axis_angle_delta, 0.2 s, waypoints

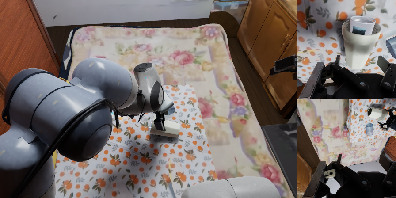R 326 -494 457, 46 24 -85, 2 96 29, 88. L 413 -154 92, -9 -27 -96, 96 -28 -1, 88. Camera -127 -25 958, 62 -6 -78, -10 -100 0

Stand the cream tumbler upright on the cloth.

right position: 0.0 0.0 0.0; rotation: 0.52 -0.56 0.65 0.1
left position: 0.1 -1.0 -4.1; rotation: -0.95 -0.21 -0.22 2.0
